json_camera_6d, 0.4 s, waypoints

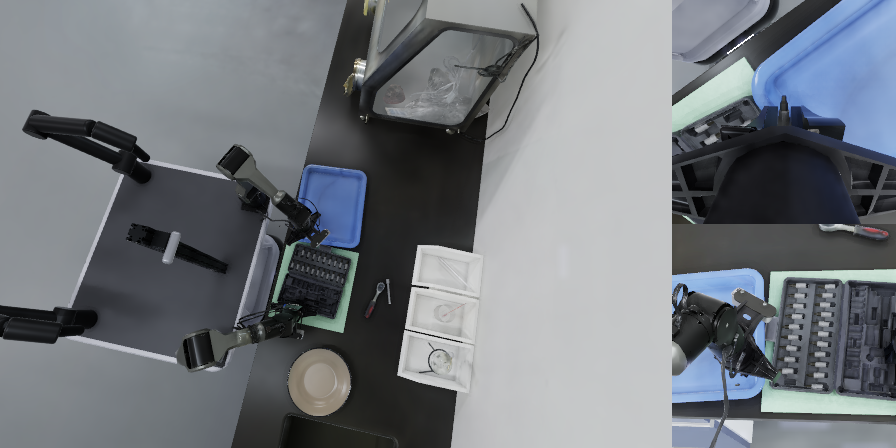R -141 295 1273, 9 -9 99, 99 14 -8, 0. L -119 37 1299, -2 29 96, 69 -69 22, 11. Camera 1337, 1 -26 -97
{"right": {"position": [-0.141, 0.295, 1.273], "rotation": [0.132, -0.986, -0.100, 0.987, 0.140, -0.080], "gripper": 0.000}, "left": {"position": [-0.119, 0.037, 1.299], "rotation": [-0.728, -0.659, 0.190, 0.685, -0.693, 0.224], "gripper": 0.011}}

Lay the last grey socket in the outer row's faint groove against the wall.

{"right": {"position": [-0.145, 0.299, 1.283], "rotation": [0.140, -0.987, -0.084, 0.987, 0.146, -0.061], "gripper": 0.000}, "left": {"position": [-0.139, 0.085, 1.297], "rotation": [0.060, -0.961, 0.269, 0.995, 0.079, 0.059], "gripper": 0.004}}
